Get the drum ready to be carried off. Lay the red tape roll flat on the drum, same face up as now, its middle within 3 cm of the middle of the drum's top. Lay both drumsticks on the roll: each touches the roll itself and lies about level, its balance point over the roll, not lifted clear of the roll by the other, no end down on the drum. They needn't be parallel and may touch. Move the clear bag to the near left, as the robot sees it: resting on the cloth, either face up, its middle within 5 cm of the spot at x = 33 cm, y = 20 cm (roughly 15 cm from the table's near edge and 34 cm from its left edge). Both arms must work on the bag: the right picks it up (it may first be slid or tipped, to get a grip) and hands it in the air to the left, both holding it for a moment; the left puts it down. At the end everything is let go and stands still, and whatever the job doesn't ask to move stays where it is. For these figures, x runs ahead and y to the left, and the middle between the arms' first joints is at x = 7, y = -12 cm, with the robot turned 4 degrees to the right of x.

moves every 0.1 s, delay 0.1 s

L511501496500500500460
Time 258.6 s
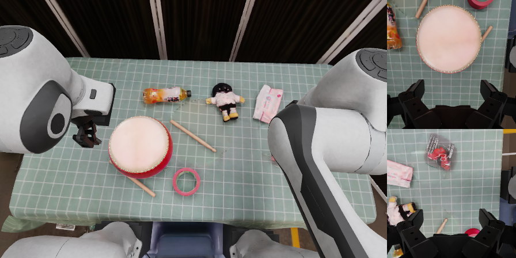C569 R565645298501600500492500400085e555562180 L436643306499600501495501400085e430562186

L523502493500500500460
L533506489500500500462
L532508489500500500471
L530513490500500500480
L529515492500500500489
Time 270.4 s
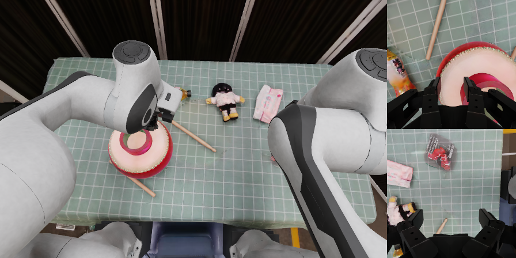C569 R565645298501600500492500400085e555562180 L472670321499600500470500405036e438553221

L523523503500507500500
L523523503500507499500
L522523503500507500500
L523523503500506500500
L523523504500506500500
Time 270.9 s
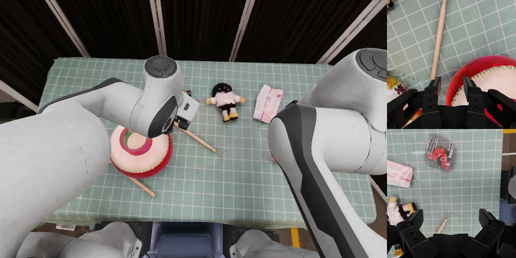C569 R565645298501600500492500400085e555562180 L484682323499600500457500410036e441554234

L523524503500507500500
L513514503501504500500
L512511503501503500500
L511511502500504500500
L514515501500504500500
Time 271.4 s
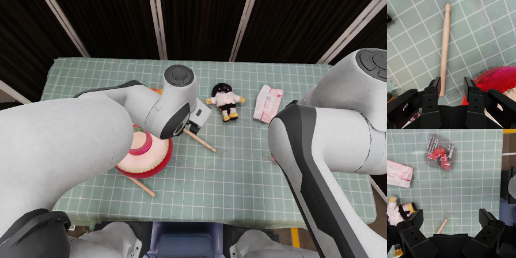C569 R565645298501600500492500400085e555562180 L493691324500600500449500414036e444557244

L509511502
L505505502500502500500
L506504501
L507507500500502500500
L506507500
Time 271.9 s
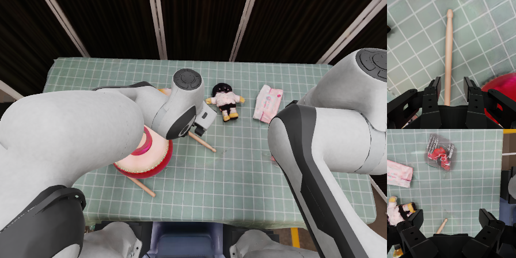C569 R565645298501600500492500400085e555562180 L498696324500600500445500417036e446559250

L505505501500501501500
L505505501500502501500
L505505501
L503504500
L501502501
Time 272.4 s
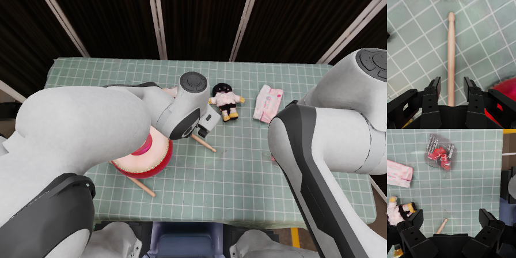C569 R565645298501600500492500400085e555562180 L501699325499600500442500418036e448560254

hold
hold
hold
hold
L500510500
L501520499
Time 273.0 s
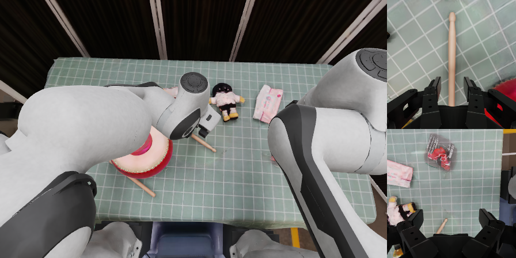C569 R565645298501600500492500400085e555562180 L501699325499600500443500418036e448561255

L501527499
L501523500
L500516502
L501508501
L501508500
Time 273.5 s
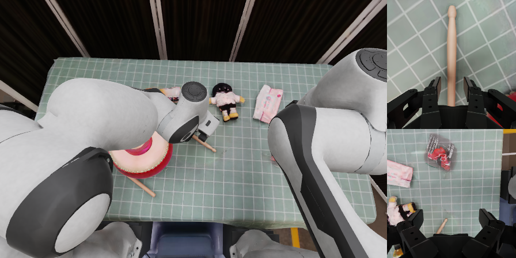C569 R565645298501600500492500400085e555562180 L501710324499600500443500418036e450565262

L500508500
L500509501
L500508501
L501506501500501500500
L501507500
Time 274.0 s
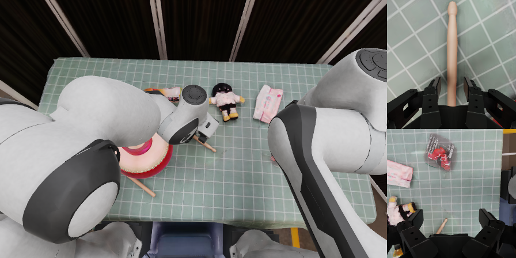C569 R565645298501600500492500400085e555562180 L501714324499600500442500418036e451567265

L501508500
L500505501
hold
hold
hold
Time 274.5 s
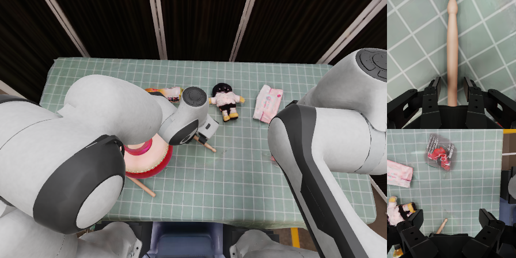C569 R565645298501600500492500400085e555562180 L501717325499600500442500419036e452568267

hold
hold
R500500500500500500460 L499499500500500500464
R500500500500500500460 L499499500500500500464
R500500500500500500460 L500500499500500500467
R500500500500500500460 L500501499500500500476
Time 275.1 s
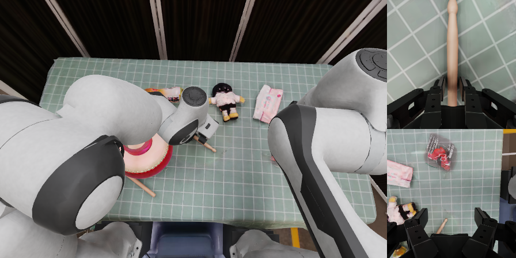C569 R565645298501600500492500400066e555562180 L501716325499600500442500419020e452568266

R500500500500500500470 L500501500500500500485
R500500500500500500480 L500501500500500500485
R500500500500500500490 L500501500500500500485
hold
L500494500
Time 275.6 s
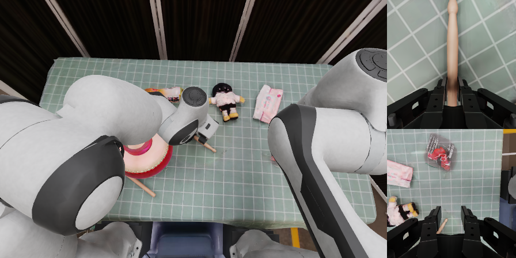C569 R565645298501600500492500400031e555562180 L501716325499600500442500419015e452568265

L500488500
R496504499500497499500 L500473500
R493508498501493499500 L499463499
R492510498501493499500 L498466498
R491512496501492498500 L492471496
R489513496501489497500 L486473495
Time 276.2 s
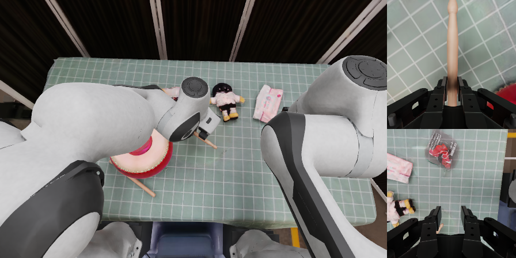C569 R562648297502600500501500400031e556562179 L501703324499600501442500419015e449562256

R486516496502488497500 L482467495
R492510497502493499500 L489476496
R493510497502493499500 L488480494
R490511497501489498500 L483480494
R486517496501487497500 L475470494
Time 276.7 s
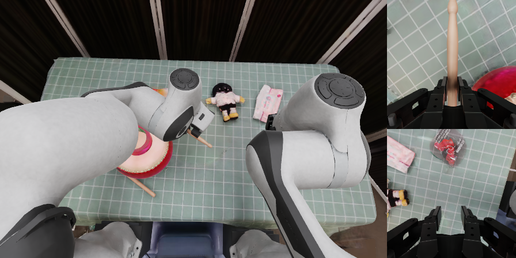C569 R557654295505600503519502402031e558563176 L493691323499600500442500419015e445557244

R491511498501493498500 L484477495
R492509498502493499500 L487482494
R490511497502489498500 L483481494
R485516495502488498500 L476470493
R491511497501493498500 L484477494
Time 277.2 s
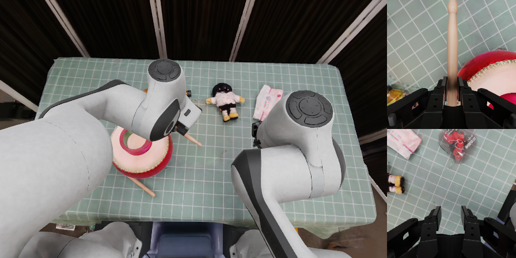C569 R550662293508599506540503408031e561564176 L482677320499600501442500418015e440554229

R492508498501492498500 L487482495
R489510497501489498500 L483480495
R484515495502488498500 L476470494
R490510497502493499500 L484477493
R489509497502491498500 L484485493
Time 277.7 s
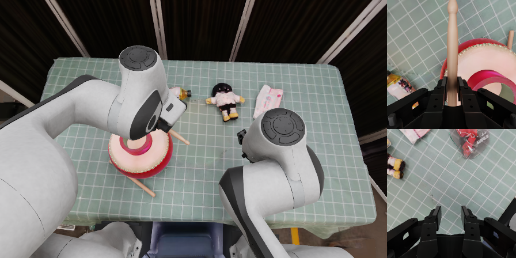C569 R545667291510599509554503416031e563564176 L473666318499600501442500418015e437553216

R483512495501485497500 L478486494
R483513494501488498500 L478483495
R482514494502488498500 L477488492
R480513495502484497500 L475498491
R472518491502481496500 L469506492
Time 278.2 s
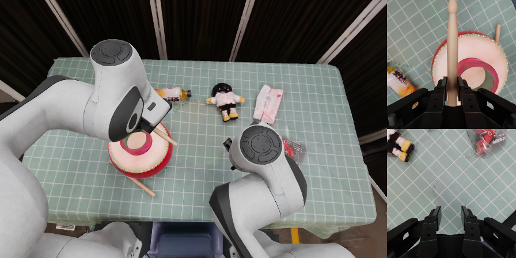C569 R537672289512598514572502431031e566564177 L463661314499600500442500419015e434554207

R473517492502481496500 L471511493
R474514493502481497500 L487521496
R472513492502481497500e551490551 L497526499
R470513490503482499500e561495559 L502520501
R469513490504480499500e543497554 L501512502
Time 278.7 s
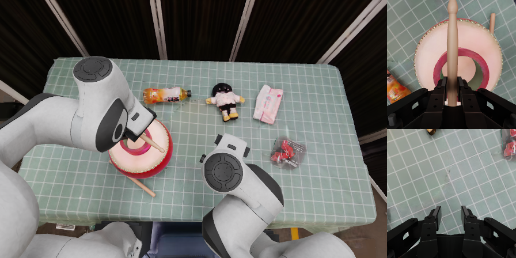C569 R523679284512597522591498460031e576560189 L454670312499600500442500419015e433555206

R468513489504480500500 L500503501
R470511492504482501500
R472511492504482501500e494494528
R471511492504481501500
R470512492504482501500
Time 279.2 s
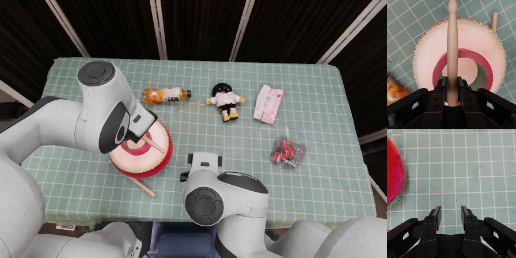C569 R507685279502595532600499496031e586558210 L454672312499600500442500419015e434554208

R470511492504482501500
R469511491504481501500
R469511491504481501500
R470511492504482501500
R469511492504482502500
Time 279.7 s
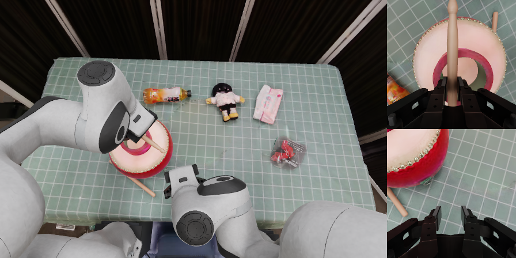C569 R492691273489592537595500531031e570554218 L454672312499600500442500419015e434554208

R470511491504481502500
R471511492504481501500
R469511491504482501500
R469510491504483502500
R481507494502489501500
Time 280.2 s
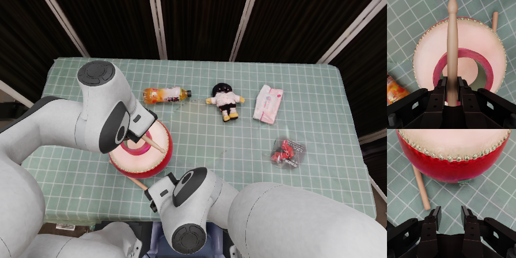C569 R476696268474589537579498562031e551554225 L454672312499600500442500419015e434554208

R486506496501491501500
R486504495502490500500
R483506494502490501500
R485506495501493501500
R493504498500496500500
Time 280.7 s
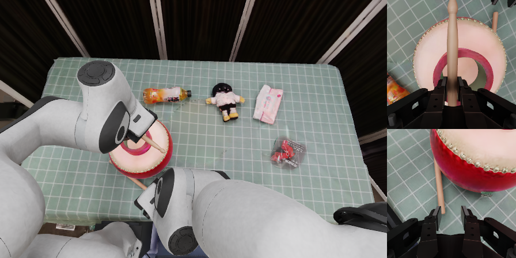C569 R468699266466587535566496575031e542556228 L454672312499600500442500419015e434554208

R495502499500497500500
R495503497501496500500
R492503497501495500500
R491504497500496500500
R492503498500496500500
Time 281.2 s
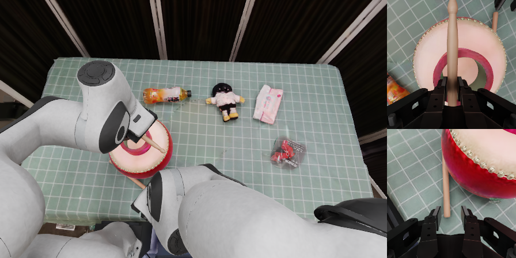C569 R465700265464587534561495579031e538556229 L454672312499600500442500419015e434554208

R494503497500496500500
R496502497
R499502498
hold
hold
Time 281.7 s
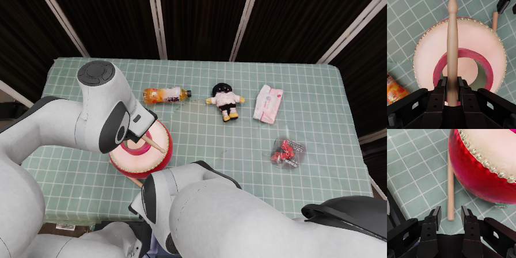C569 R463701264462587532558495582031e535557229 L454672312499600500442500419015e434554208

hold
R496510503 L500499500500499500521
R492518506 L500499500500499500521
R487526510500499500500 L500499500500500500521
R486527510 L501500500500500500513
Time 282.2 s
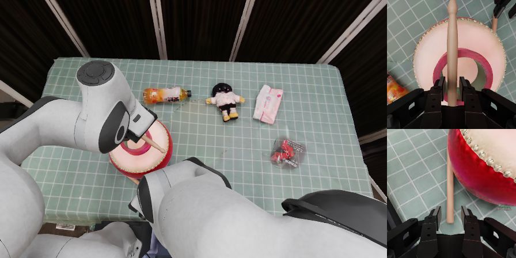C569 R461705265462587532557494582031e530560231 L454671312499600500442500418027e434554207

R488524510 L500489500500500500505
R490521508 L500480500
R492514505 L500478500
R496506502 L500485500
Re504500507 L500490500
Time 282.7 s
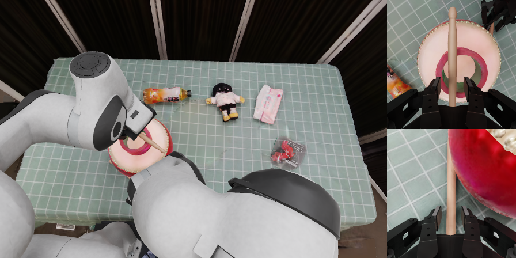C569 R456716269462587532557495582031e519566237 L454665312499600501442500418036e433555203

Re505500508 L500489500
L500489500
L499492500
L500494500
L499493500
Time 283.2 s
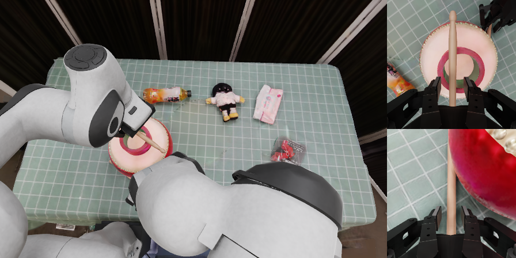C569 R456716269462587532557495582031e520566239 L454660312499600500442500418036e433556202

L500492500
L500494500
L499498500
Re503500504
Re503500504
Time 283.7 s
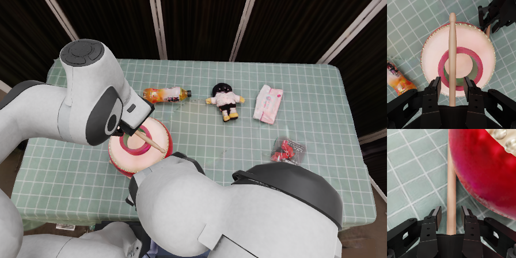C569 R456716269462587532557495582031e520566239 L454657312500600500442500418036e433556200

hold
hold
hold
hold
hold
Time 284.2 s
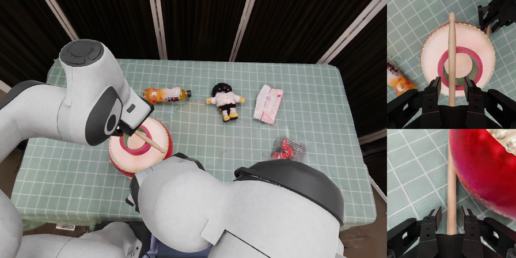C569 R456716269462587532557495582031e520566240 L454658312499600500442500418036e433556200

R501500500500500500469 L494499497497497498534
R501501500500500500469 L487498494494494497534
R502501501501500500472 L476496491490491495531
R503502503501500500482 L471494490488489494523
R503502503500500500485 L469494488487488493515
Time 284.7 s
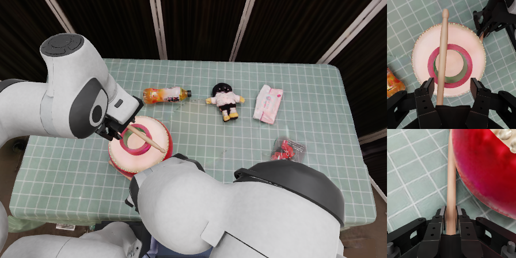C569 R455715268461587532556495582015e520566240 L447657309505599491451494413060e432556202

R503502504500500500485 L470493488487488493506
R503502504500500499485 L471493488487488493500
R502502503 L470493488487488493500
R501500499 L469494489488488493500
R500497495e505497501 L470494488487488493500
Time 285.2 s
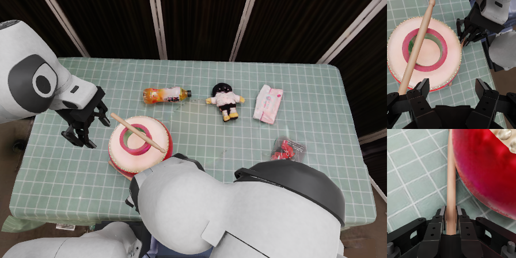C569 R455715268461586532556495583014e521566239 L430654302521593471471478407070e431554209

R499491487e509494495 L470493488487488493500
R497486481 L470493489487488493500
R495472485 L473493491489489494500
R496464492 L476494491490491494500
R499465498 L483494494492493495500
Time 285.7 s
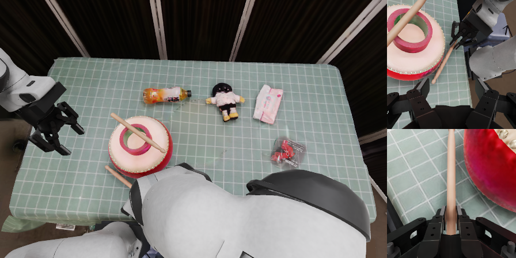C569 R454709263462587532556494582014e525562235 L415652295539582458488460409070e428553219

R500472498 L483495494492493496500
R499479496 L483495494492493496500
R498479497 L484495494493493496500
R499481498 L487496497495495496500
R499490498 L492496498496496497500
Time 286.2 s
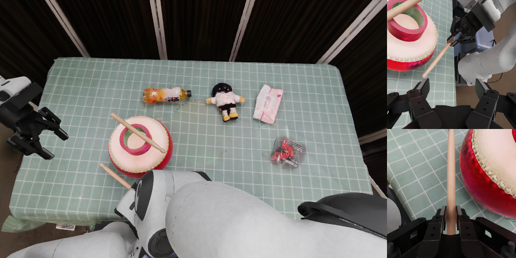C569 R454697263462587532557494582014e535557230 L405650292550573453496448415070e425554228

R498496498 L493497498497497498500
R497498498 L493497498498497498500
R497497499 L494497498498497498500
R497497499 L494498498497497498500
R497497499 L495498499497498498500
